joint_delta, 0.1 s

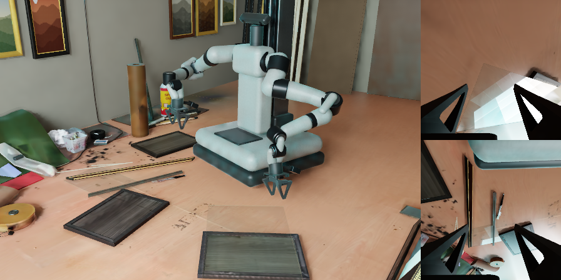R joints 3 70 -3 -140 -31 -54 -91, 309 -194 256, 3 -2 -100, 2 100 -2, 89. L joints 59 70 40 -139 -112 -73 -26, 164 383 81, 6 27 -96, 20 94 27, 90. Camera 1256 1504 883, -52 -78 -34, -83 56 0

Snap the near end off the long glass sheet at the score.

L476530430538480552496499
